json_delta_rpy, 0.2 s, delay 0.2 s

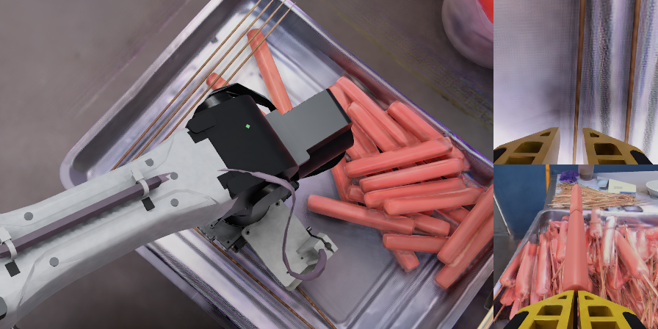R 248 -255 651, 95 -17 -27, -18 -98 0, 1. L 264 68 282, -2 1 -100, -94 33 3, 14. Camera 146 2 1001, 23 11 -97, 43 -90 0

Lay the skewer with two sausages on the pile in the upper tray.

{"right": {"position": {"x": 0.2, "y": 0.6, "z": 0.0}, "rotation": {"roll": 0.5, "pitch": 0.0, "yaw": -0.1}, "grip": 0.00}, "left": {"position": {"x": -0.5, "y": 0.6, "z": -0.6}, "rotation": {"roll": 0.3, "pitch": 0.1, "yaw": -0.1}, "grip": 0.14}}
